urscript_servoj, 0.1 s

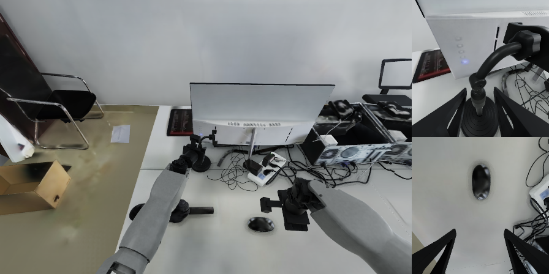R joints -11 -46 33 118 57 -46 97, 432 -226 162, 10 -6 -99, 99 -7 11, 82. L joints 20 12 -22 -71 15 14 8, 776 86 135, 87 -39 -32, -41 -91 -1, 47. Torso joints -232. Base. Camera 159 60 811, 72 0 -70, 1 -100 1
servoj([-0.1928, -0.8066, 0.5739, 2.0635, 1.0028, -0.7976, 1.6950]) # right
rq_move(24) # right
servoj([0.3519, 0.2108, -0.3894, -1.2308, 0.2558, 0.2446, 0.1425]) # left
rq_move(121) # left
set_torso([-0.232])
set_base([0.000, 0.000, 0.0000])

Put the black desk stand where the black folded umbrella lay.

rq_move(23) # right
servoj([0.3519, 0.2108, -0.3894, -1.2308, 0.2559, 0.2436, 0.1425]) # left
rq_move(112) # left
set_base([0.000, 0.000, 0.0004])
